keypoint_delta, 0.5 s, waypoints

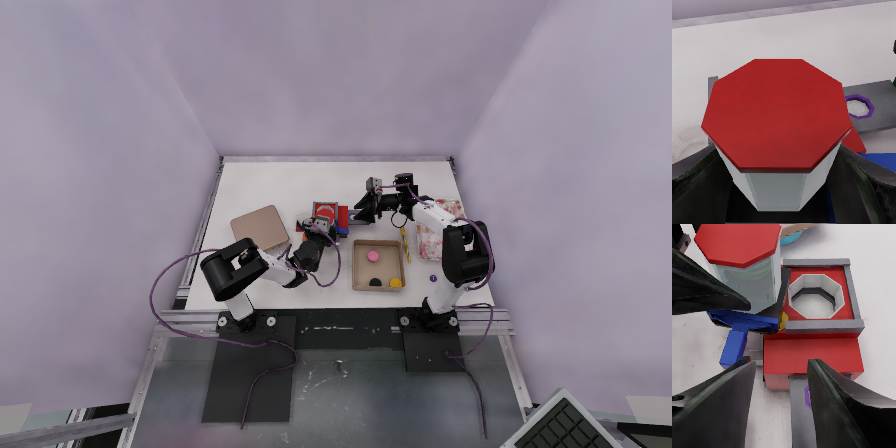R 79 776 512, -97 25 6, 6 1 100, 35. L -34 808 482, 23 1 97, 97 0 -23, 63. Camera 945, 1 86 51, 100 -1 0

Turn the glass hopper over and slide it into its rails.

R501499500500501504500500495 L483499500479502505517502495
